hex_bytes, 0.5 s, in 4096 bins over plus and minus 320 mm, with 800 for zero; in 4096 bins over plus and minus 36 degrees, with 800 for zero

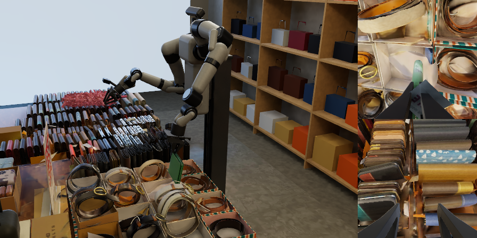R -431 645 2064, -73 64 -24, -31 0 95, 44. L -25 655 1371, -21 98 -7, 93 22 29, 7. Base. Camera 830, 0 34 94, 100 0 0

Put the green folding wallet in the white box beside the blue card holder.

80080080080080080080A7CD8408CF7E57EA7F9FFF800800800
